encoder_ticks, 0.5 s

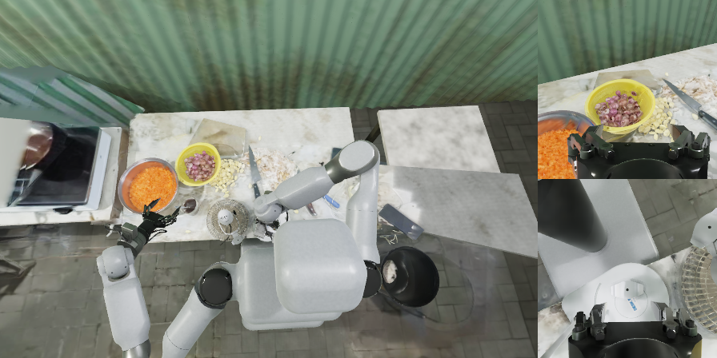R joints -137 -83 93 119 26 -33 -53, 209 60 90, -7 2 -100, 37 93 -1, 61. L joints 136 -51 -111 -124 -55 31 49, 297 439 274, 76 -32 -57, -39 -92 -1, 88. Camera 37 47 1308, 31 0 -95, -5 -100 -1
494,1105,3109,3406,2347,1678,1450,61,3594,1468,790,642,1421,2399,2604,88

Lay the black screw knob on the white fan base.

500,1218,3101,3279,2410,1635,1424,38,3594,1468,790,642,1421,2399,2604,88
